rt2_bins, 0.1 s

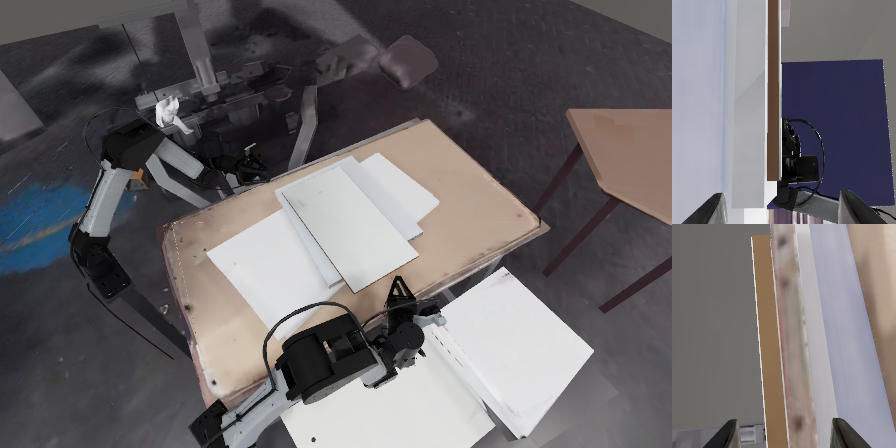R 508 -332 80, 75 66 -3, -7 3 -100, 33. L 513 204 89, 39 -92 -1, 2 0 100, 41. Camera 113 -516 873, 42 43 -80, 70 -71 -1

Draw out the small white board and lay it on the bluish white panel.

0 127 126 129 128 129 128 168 128 128 128 128 128 128 147
